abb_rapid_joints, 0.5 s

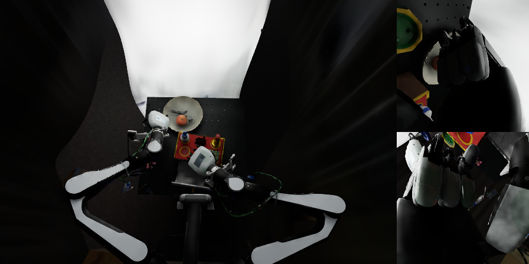R joints -13 -57 23 -78 -31 -7, 327 -15 140, -5 26 -97, -71 -69 -14, 45, tips 40 106 70, 43 38 79, 23 76 1, 39 72 -12, 53 71 -25. L joints 22 -63 58 82 46 -4, 493 219 72, -1 -3 -100, 99 -14 0, 86, tips 29 -129 78, 32 -18 89, 15 -76 10, 30 -76 -4, 44 -76 -15. Camera 64 6 1184, 37 0 -93, 3 -100 1
T_ROB_R: MoveAbsJ [-12.8,-56.9,23.1,-77.7,-30.6,-7.1], vmax, fine, tool0;
T_ROB_R: g_MoveTo 45.5;
T_ROB_R: Set_thumb [39.8,106.1,69.5];
T_ROB_R: Set_index [43.1,38.2,79.2];
T_ROB_R: Set_middle [23.1,75.8,0.5];
T_ROB_R: Set_ring [38.8,72.2,-11.8];
T_ROB_R: Set_little [53.2,71.1,-24.9];
T_ROB_L: MoveAbsJ [22.3,-63.1,58.0,82.1,46.0,-4.4], vmax, fine, tool0;
T_ROB_L: g_MoveTo 86.0;
T_ROB_L: Set_thumb [28.6,-129.1,77.6];
T_ROB_L: Set_index [32.5,-17.9,88.6];
T_ROB_L: Set_middle [14.8,-76.4,9.9];
T_ROB_L: Set_ring [30.4,-76.2,-3.8];
T_ROB_L: Set_little [43.9,-76.4,-14.8];

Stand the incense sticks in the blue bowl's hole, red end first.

T_ROB_R: MoveAbsJ [-27.4,-55.9,36.7,-109.9,9.6,4.0], vmax, fine, tool0;
T_ROB_R: g_MoveTo 23.4;
T_ROB_R: Set_thumb [40.4,97.4,68.1];
T_ROB_R: Set_index [43.4,47.3,76.7];
T_ROB_L: MoveAbsJ [21.8,-63.1,58.0,81.8,45.7,-4.1], vmax, fine, tool0;
T_ROB_L: g_MoveTo 91.4;
T_ROB_L: Set_thumb [28.7,-128.7,77.6];
T_ROB_L: Set_index [32.6,-18.6,88.6];
